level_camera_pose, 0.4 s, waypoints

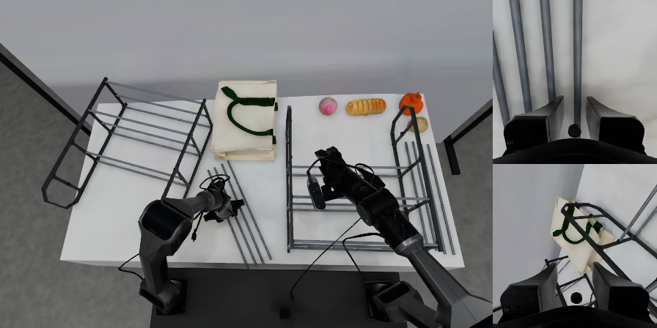R 145 755 315, -34 60 73, 26 80 -54, 41. L -151 1071 248, 1 100 1, -92 1 -39, 25. Camera 1084, -7 92 38, 100 8 0
R536689329466560573526580446041 L462768312501600501408501461025

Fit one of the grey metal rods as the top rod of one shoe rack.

R536689329466560573526580446040 L462770311500600499408500461000
